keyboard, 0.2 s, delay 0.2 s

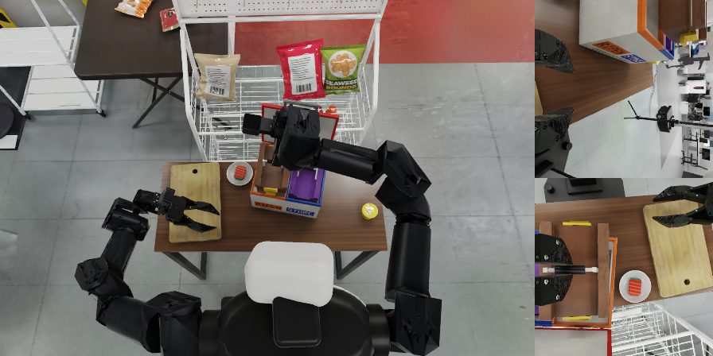R 12 1054 488, -19 98 2, 12 1 99, 12. L -190 1238 347, 89 41 -17, -19 0 -98, 47. Camera 1347, -1 93 38, 100 1 0

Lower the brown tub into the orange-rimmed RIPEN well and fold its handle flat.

R> a1 f2 w5 e2 x12
